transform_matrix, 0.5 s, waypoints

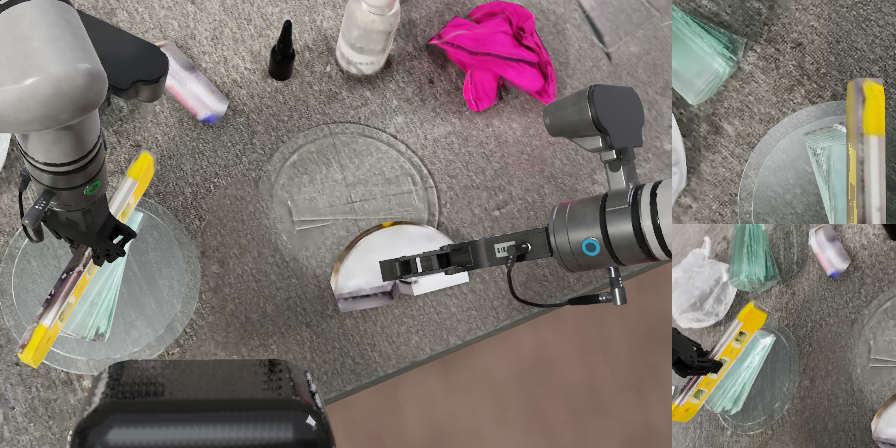R 277 -191 164, 14 66 -74, 35 -73 -59, 62. L 324 97 91, 0 0 -100, -45 -89 0, 15. Camera 4 4 864, 40 -16 -90, -7 -99 15
right matrix: 0.926 0.351 0.139 0.277 0.176 -0.728 0.663 -0.191 0.334 -0.590 -0.736 0.164; gripper: 0.062
left matrix: 0.892 -0.453 0.004 0.324 -0.453 -0.892 0.000 0.097 0.004 -0.002 -1.000 0.091; gripper: 0.015

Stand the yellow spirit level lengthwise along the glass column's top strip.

right matrix: 0.926 0.350 0.139 0.277 0.176 -0.728 0.663 -0.190 0.333 -0.590 -0.736 0.164
left matrix: 0.890 -0.455 0.003 0.324 -0.455 -0.890 0.000 0.098 0.003 -0.001 -1.000 0.089; gripper: 0.031
